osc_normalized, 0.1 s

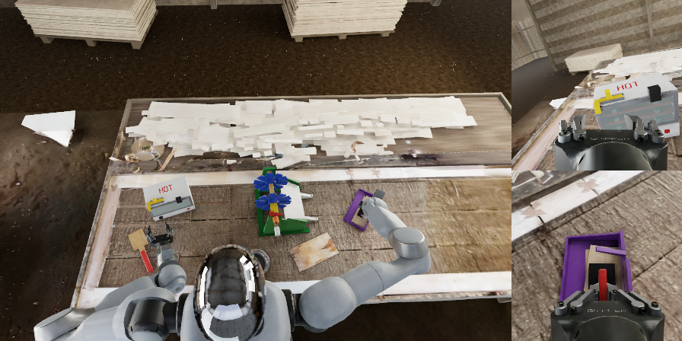R 533 -659 42, 42 -29 -86, -57 -82 -1, 12. L 404 357 211, 86 39 -33, 31 -91 -26, 63. Camera -109 -34 1412, 54 -3 -84, -4 -100 2

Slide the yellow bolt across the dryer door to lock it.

[0.002, -0.002, 0.000, 0.000, 0.000, 0.000, 0.52, 0.000, 0.000, 0.000, 0.000, 0.000, 0.000, -0.22]
